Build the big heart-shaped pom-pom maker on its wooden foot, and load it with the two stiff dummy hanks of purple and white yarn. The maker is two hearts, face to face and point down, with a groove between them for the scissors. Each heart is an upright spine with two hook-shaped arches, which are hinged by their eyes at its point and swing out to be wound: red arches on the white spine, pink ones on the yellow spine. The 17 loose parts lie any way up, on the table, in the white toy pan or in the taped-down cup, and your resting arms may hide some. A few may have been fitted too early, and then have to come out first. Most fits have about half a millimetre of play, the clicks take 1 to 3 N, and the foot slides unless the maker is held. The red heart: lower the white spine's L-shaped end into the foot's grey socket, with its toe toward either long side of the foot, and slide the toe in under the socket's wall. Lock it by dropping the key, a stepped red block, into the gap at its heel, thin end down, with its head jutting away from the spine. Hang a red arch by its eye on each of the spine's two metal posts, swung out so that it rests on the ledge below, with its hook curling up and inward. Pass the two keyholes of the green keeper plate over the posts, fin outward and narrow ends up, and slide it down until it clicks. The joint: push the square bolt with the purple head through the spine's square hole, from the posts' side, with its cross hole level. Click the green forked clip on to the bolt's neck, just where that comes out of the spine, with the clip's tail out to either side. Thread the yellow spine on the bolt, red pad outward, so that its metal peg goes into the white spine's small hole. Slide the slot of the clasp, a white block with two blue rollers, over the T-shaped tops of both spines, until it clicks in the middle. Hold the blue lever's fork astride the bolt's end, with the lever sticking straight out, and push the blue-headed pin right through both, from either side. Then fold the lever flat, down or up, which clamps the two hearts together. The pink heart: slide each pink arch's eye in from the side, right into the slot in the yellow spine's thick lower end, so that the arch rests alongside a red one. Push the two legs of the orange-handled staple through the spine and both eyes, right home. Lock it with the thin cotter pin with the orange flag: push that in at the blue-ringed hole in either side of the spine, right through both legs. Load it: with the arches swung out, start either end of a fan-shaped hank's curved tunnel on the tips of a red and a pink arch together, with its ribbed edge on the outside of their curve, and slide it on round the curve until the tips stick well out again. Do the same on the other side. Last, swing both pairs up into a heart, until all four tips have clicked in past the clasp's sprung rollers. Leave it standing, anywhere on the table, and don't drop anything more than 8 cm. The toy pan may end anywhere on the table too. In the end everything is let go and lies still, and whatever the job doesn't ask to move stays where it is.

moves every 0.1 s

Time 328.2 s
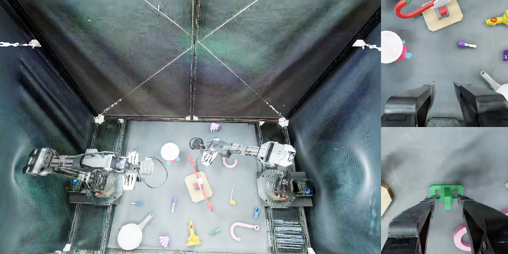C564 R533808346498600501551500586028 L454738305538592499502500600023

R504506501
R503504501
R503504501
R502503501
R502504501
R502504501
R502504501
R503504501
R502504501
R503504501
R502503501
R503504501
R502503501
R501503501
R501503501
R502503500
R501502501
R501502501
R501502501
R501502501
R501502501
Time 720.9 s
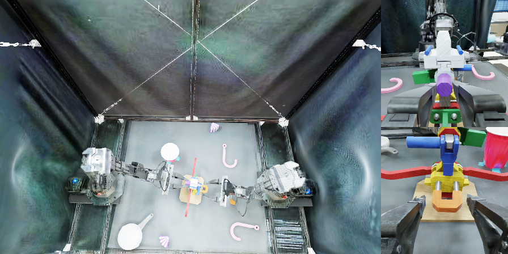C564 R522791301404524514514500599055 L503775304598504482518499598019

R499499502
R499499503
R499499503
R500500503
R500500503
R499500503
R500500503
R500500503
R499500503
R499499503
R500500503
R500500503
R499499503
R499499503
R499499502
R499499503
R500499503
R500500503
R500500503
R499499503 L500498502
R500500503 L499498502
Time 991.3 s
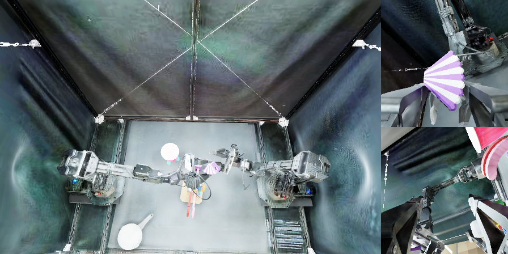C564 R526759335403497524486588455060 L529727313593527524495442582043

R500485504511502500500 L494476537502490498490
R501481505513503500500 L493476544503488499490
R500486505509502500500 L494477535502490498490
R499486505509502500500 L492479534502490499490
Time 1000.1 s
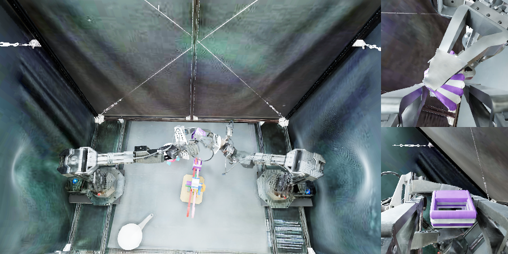C564 R509724355417463541504570571060 L514730354570539560478432570043

L500497500
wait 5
R502502501
R504505501
R504503500
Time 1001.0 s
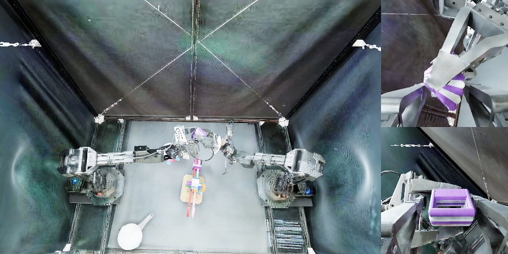C564 R509723355417463541504570572060 L514729354570539560478432570043

R503504501
R502505500
R502505500
R503504501
R503504501
R503504500
R503504500
R502504501
R502504500
R503504501
R502504500
R503504501
R502504500
R502504500
R503504501
R502504500
R504505501
R505506501
R504507501
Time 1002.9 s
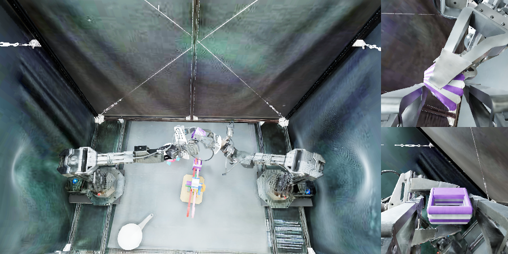C564 R510724355417463541504569572060 L514729354570539560477432570043

R503506501
R503505501
R502504500
R503504501
R503504501
R503504501
R502504500
R503505501
R503504501
R502505501
R502503501
R502503501
R502503501
R503502502
R503502504
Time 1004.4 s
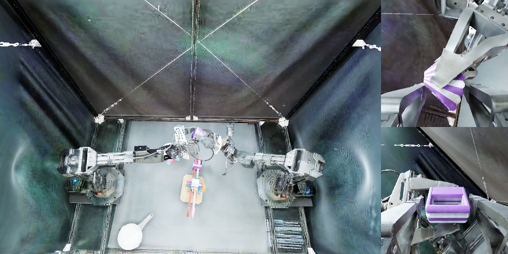C564 R510724355417463541504570572060 L514729354570539560477432570043

R503502504
R503501503
R502499500
hold
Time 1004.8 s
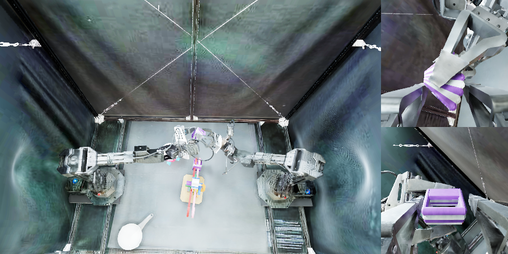C564 R510725356417463541504570572060 L514729354570539560477432570043

R502500500
hold
R502500500
R502499499
hold
R502500500
R501498500
R501498500
hold
R501497499
R500493499
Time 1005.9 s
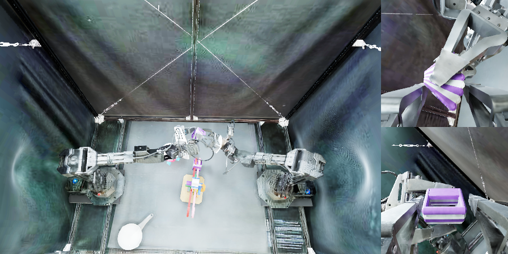C564 R511725356416464541504570571060 L514729354570539560477432570043

R500494499
R500496499
R499497499
R499497499
R499497499
R500497500
R500497500
R499498500
R499497499
R499498499
R499498500
R499498500
hold
R499498500
R499498499
R499498499
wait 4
R500498500
R500498500
R499498499
R500498500
R499498499
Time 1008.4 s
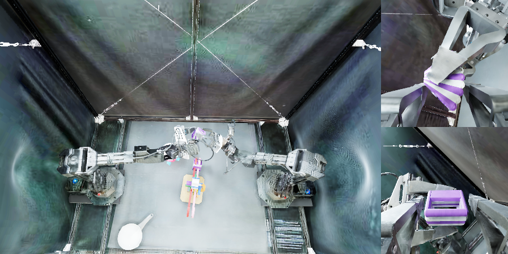C564 R511724356416464541505570571060 L514729354570539560477432570043

R499499499501500500460
R499498499501500501460
R499499499501499500460
R500499500501500500460
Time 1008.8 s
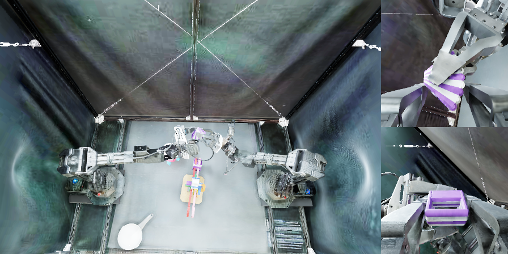C564 R511724356416464541504570571044 L514729354570539560477432570043

R500499500500500500460
R499499499501500500460
hold
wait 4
L500500500500500501514
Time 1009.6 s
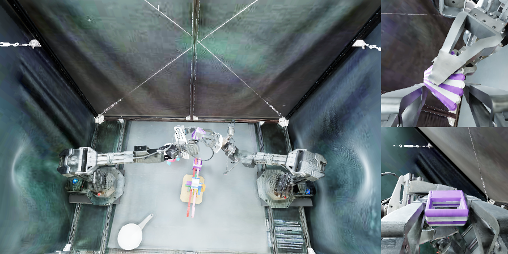C564 R511724356417464541505570571044 L514729354570538560477432570043

L499501501499500501512
L500500500500500500510
hold
hold
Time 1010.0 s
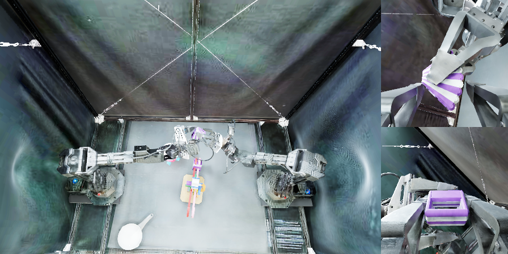C564 R511723356417463541505569572044 L514729354570539560478432570054

hold
hold
hold
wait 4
L489495491
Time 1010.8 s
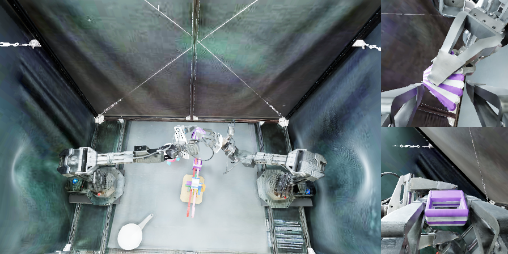C564 R511723356417463541505569572044 L514729354570539560477432570054

L478491482
L481492483
L481488482
L476486483
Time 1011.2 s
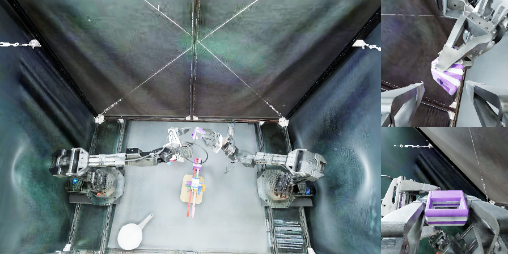C564 R511723356417463541505569572044 L508725350570538560476433570054

L481489486
L485484484498503500500
L485480483497506499500
L486478484497506498500
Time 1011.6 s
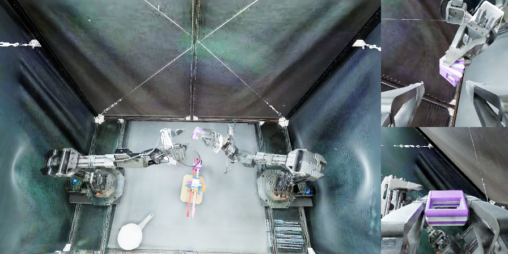C564 R511723356417463541505569572044 L501718344572538558478434572054

L492491477495511496500
L499505469493516495500
L503519464491518494500
L505527464490518495500
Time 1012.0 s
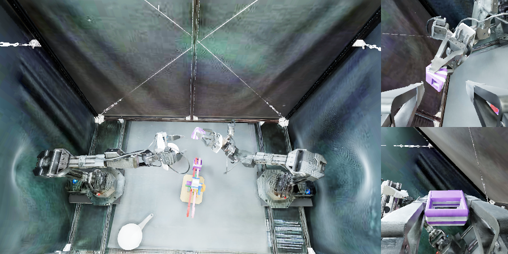C564 R511723356417463541505569572044 L499717333585536539487443581054

L505523475493513497500
L504525478493511497500
L504530477492512496500
L503527480493510497500
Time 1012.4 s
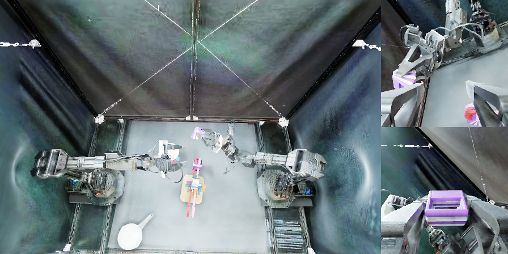C564 R511723356417463541505569572044 L501724324591534522497451587054

R501485498500497499490 L502527481493509497500
R501470495500495498490 L501528481492509497500
R503457494501494498490 L501530480490509496500
R504467499501497499490 L501521488494506498500
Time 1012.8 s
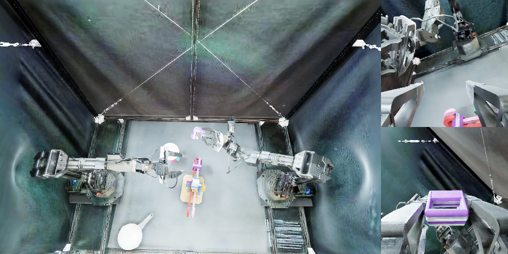C564 R510715353413466535501570571044 L501732316595530509505459591054

R502472501503499494490 L499526487492506497500
R499470499506501488490 L498533482489508496500
R500471500506501489490 L499532484490508497500
R499476501507502488490 L497535485489507497500
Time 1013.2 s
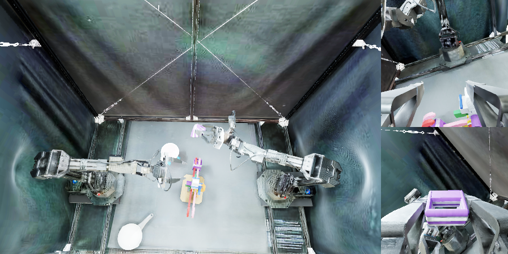C564 R508708351409476533509566574044 L500739310597524496511470595054

R497482502507504486490 L495540485487507496500
R499485502506504489490 L495535488489506497500
R498489499507502488490 L494535490488505496500
R497491497508502485490 L492540492486504495500
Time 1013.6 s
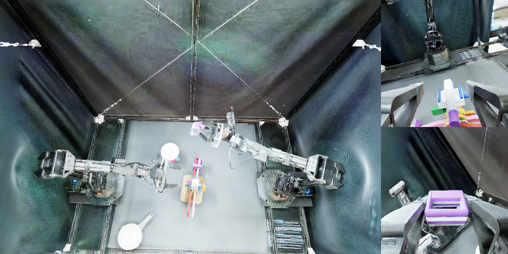C564 R507705352407487535521559578044 L498748305597517486518481597054

R497492496506502488490 L493535495488502496500
R498494495507501488490 L494536501490500496500
R497495494507500486490 L493542504490499496500
R498495495506500489490 L494536505491499497500
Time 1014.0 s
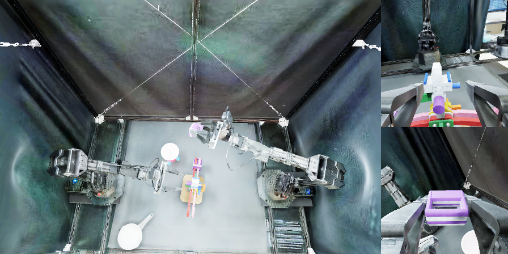C564 R505706350407503536533547582044 L496760302598506480520495598054

R499496494506499489490 L497537510495497498500
R499498494506499489490 L500542513497495499500
R498499492506498488490 L500546514498494499500
R497501490506496486490 L499533511499495500500
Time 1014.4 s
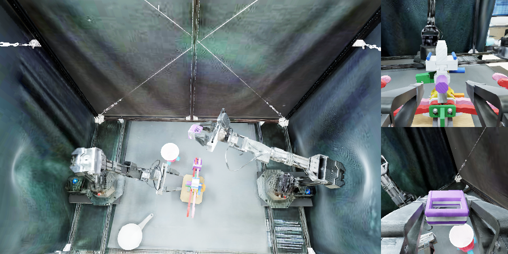C564 R504706349408512536538534586044 L497770304598502483517499598054

R496503487506495484490 L497518508500497501500
R496507484506494482490 L496511505501498502500
R496509482507493482490 L496509505501498503500
R497510481507492482490 L496509504501498503500
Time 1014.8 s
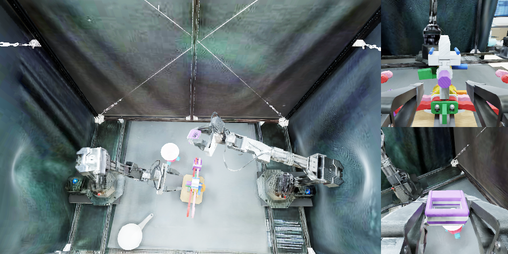C564 R503709344410530532538518591044 L497773305599501484516499599054

R497510481507491482490 L497509504501499502500
R498511480507489483490 L497508504
R499510479507489484490 L497508504
R500511477507488484490 L496509504501498503500
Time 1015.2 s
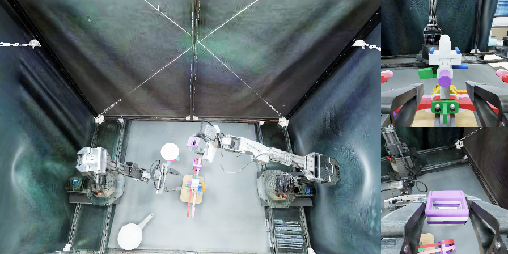C564 R503715335416548523526499597044 L497773306599501484516499599054

R500511476507487484490 L496508503501498502500
R500511476507486485490 L497507503
R501511476506486486490 L496507502
R501511476506485486490 L496508501
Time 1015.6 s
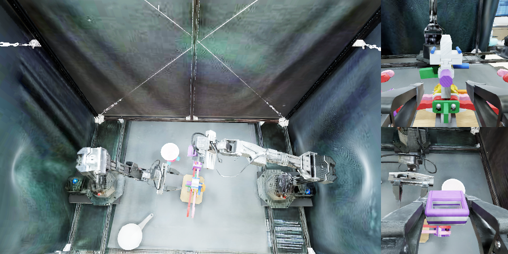C564 R503720327423563515507485599044 L497773306599501485515499599054

R502511475506484487490 L496508501
R503511475505484487490 L496508502
R503510474505484488490 L497508502
R504510474505483488490 L497508501
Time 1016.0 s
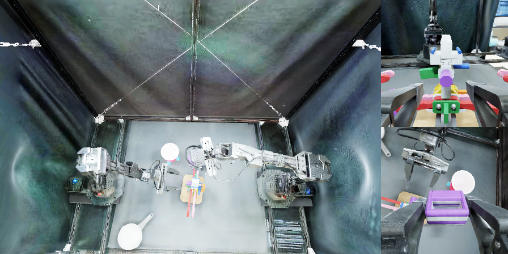C564 R504726318433574506484478596044 L497773306599501485515499599054

R504510474504482489490 L496508501
R504510474504482489490 L497508502
R505511475504482489490 L497508501
R505510475503481490490 L496507501
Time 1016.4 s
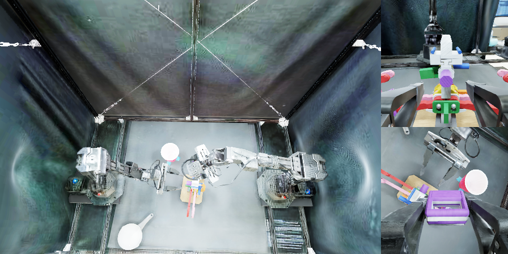C564 R505730311443582498462476589044 L497773306599501485515499599054

R505511475503481490490 L496508501
R505511476502481491490 L497508501
R505511475502481491490 L497508502
R506511475502480492490 L496508501
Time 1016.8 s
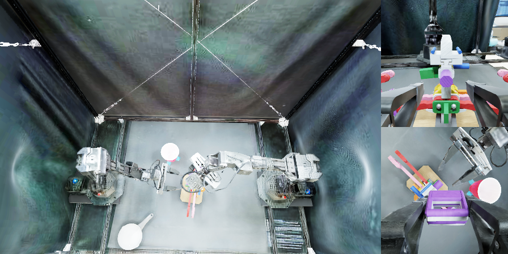C564 R507736301457589489436479574044 L497773306599501485515499599054

R506512475502480492490 L496508501
R505513477501480492490 L497508501
R505513477501480492490 L497508502
R505515477500480493490 L496508502
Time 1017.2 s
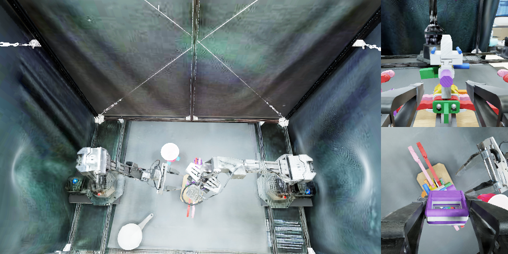C564 R509742294470594482418484555044 L497773306599501485515499599054

R505516477500479493490 L497508501
R503519478499479493490 L497508501
R502522478499479493490 L496508501
R499527481498480494490 L496507501
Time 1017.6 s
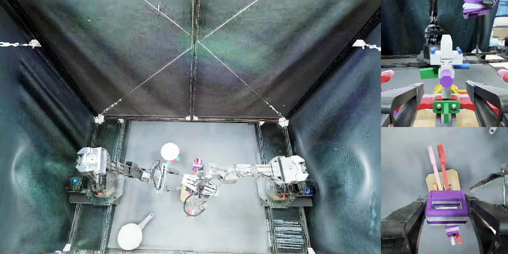C564 R510751287484596477405492531044 L497773306599501485515499599054

R497529484498483495490 L497508501
R497526488498487496490 L497508501
R497522492498492498490 L496508502
R497519495499495499490 L496507502
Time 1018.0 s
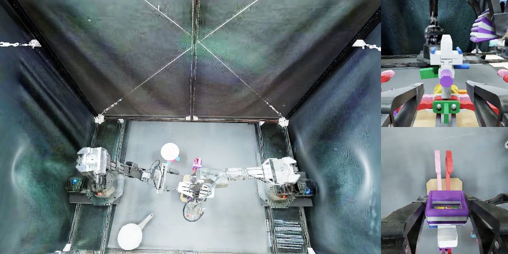C564 R508760283491596474402495517044 L497773306599501485515499599054

R499517497499497499490 L497508501
R500514497 L497508501
R501511498499498499490 L496508501
R501510498 L496508502
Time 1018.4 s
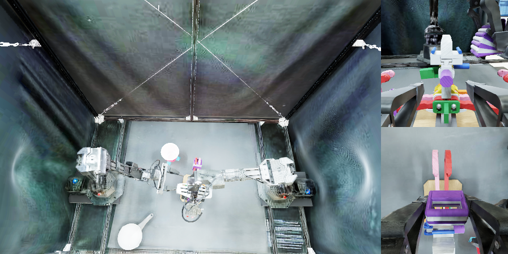C564 R507765283492596474401496515044 L497773306599501485515499599054

R501508498 L497508501
R501507498 L496507501
R502507498499498499490 L496508501
R502507498 L497508502
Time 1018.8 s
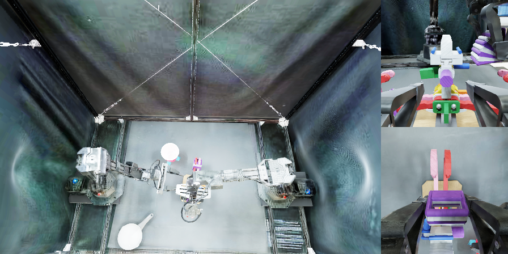C564 R506768283493596474401496513044 L497773306599501485515499599054

R503504498 L496507501
R504501498 L496508501
R504500498 L496508501
R504500498 L497508501
R504498498 L496508501
R503498498 L496508501
R503498498 L496508501
R503499498 L497508501
R503498498 L497508501
R503498499 L496507501
R503498498 L496508501
R503498498 L497508501
R503498498 L496509501
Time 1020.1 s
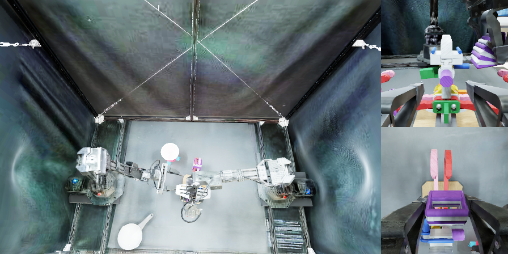C564 R506769283493596474401496513044 L497773306599501485515499599054

R503498498 L497508502
R502498499 L497508501
R502498500 L497508501
R502498500 L497508501
R502505500 L497508501
R501511499 L496509500
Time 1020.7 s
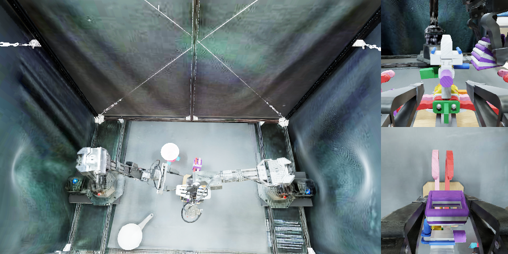C564 R507771283493596474401497513044 L497773306599501485515499599054

R501512499 L497507501
R501511500 L496509502
R501510500 L496508501
R501509500 L497508501
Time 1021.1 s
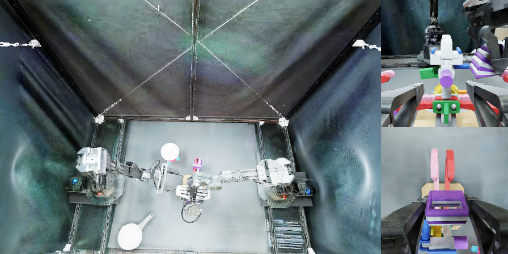C564 R506774283493596474401496513044 L497773306599501485515499599054

R502510500 L497508501
R501508499 L497508501
R501507500 L497508501
R501507500 L496509502
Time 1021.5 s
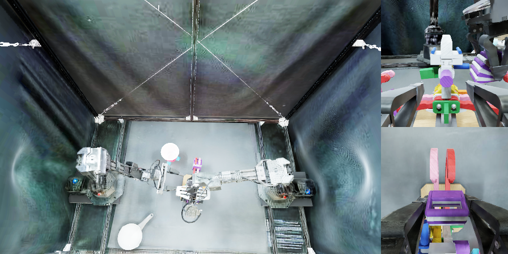C564 R506777283493596474401496513044 L497773306599501485515499599054

R502504501 L496508501
R502503500 L496509501501499503500
R502502500 L496508501
L497508501
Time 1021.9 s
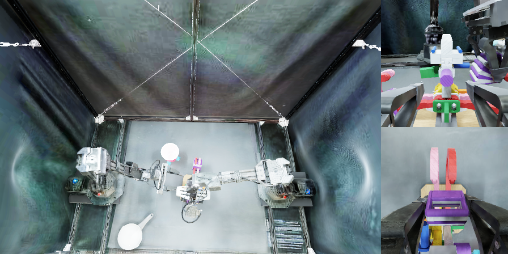C564 R507778283493596474401496513044 L497773306599502485515499599054

L497507501
L497506501
L496507501
L496506501
L496507501
L496507501
L496507501
L496507500
L496506500
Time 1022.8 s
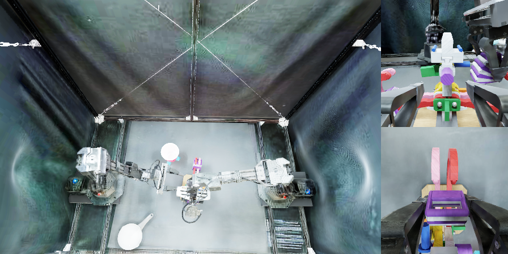C564 R507778283494596473401497513044 L496774306599502486514499599054

L497505501
L497505501
L498504501
L498504501
L499504501
L499504501
L499504501
L498504500
L498504500
L499503500
L499504500
L499503500
L499503500
L499503500
L499503500
L505506498
L509509496
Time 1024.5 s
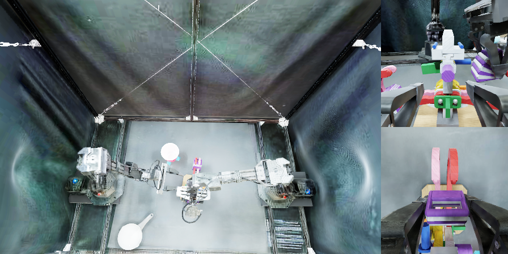C564 R507778283494596473401497513044 L496775307599503486514499599054

L510507495
L511503496
L511500498
L511500498
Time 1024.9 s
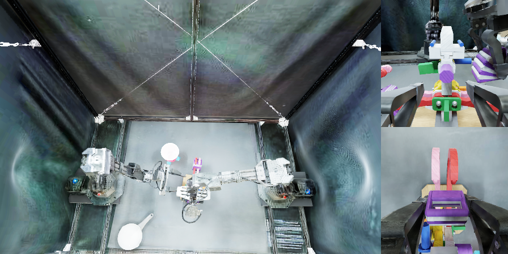C564 R507778283494596473401497513044 L499776306599503486514499599054

L511500498
L511501497
L511501498
L508501498
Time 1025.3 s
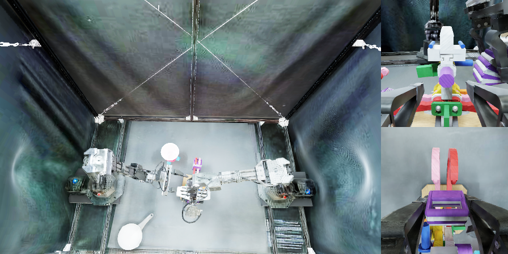C564 R507778283494596473401497513044 L502777305599504486514499599054

L506500499
L504500498
L503499498
L503501498
L503501499
L502500499
L502500499
L502500499
L502500499
L502500499
L502500499
L502500499
L502500499
L502500499
